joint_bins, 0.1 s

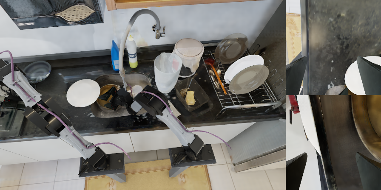R joints 44 150 80 54 -14 86, 384 248 163, 50 82 -27, -14 -23 -96, 84. L joints 44 115 117 -74 -23 -47, 279 558 379, -6 48 -88, 100 8 -2, 86. Camera -164 17 1087, 52 -2 -85, -9 -100 -3

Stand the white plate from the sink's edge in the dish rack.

128 128 128 128 128 128 248 128 128 128 128 128 128 255
